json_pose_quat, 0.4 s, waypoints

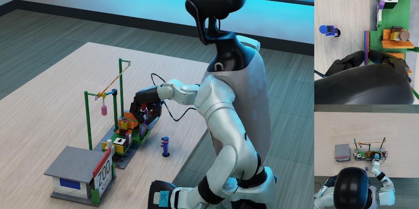R 277 -76 71, -4 27 -96, 99 10 -2, 5, tips -9 76 123, -8 89 121, -47 42 56. L 60 185 58, -7 -82 -57, 100 -7 -1, 32, tips 12 59 127, 12 99 130, 46 40 54. Camera -291 1056 861, 37 -79 -50, -91 -42 0
{"right": {"position": [0.277, -0.076, 0.071], "rotation": [0.107, -0.665, -0.735, -0.085], "gripper": 0.005, "thumb": [-0.009, 0.076, 0.123], "index": [-0.008, 0.089, 0.121], "middle": [-0.047, 0.042, 0.056]}, "left": {"position": [0.060, 0.185, 0.058], "rotation": [0.313, 0.646, 0.606, -0.344], "gripper": 0.032, "thumb": [0.012, 0.059, 0.127], "index": [0.012, 0.099, 0.130], "middle": [0.046, 0.040, 0.054]}}

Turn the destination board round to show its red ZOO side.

{"right": {"position": [0.257, -0.052, 0.076], "rotation": [0.090, -0.524, -0.846, -0.037], "gripper": 0.000}, "left": {"position": [0.060, 0.184, 0.058], "rotation": [0.315, 0.647, 0.602, -0.345], "gripper": 0.039, "thumb": [0.011, 0.060, 0.127], "index": [0.012, 0.098, 0.130]}}
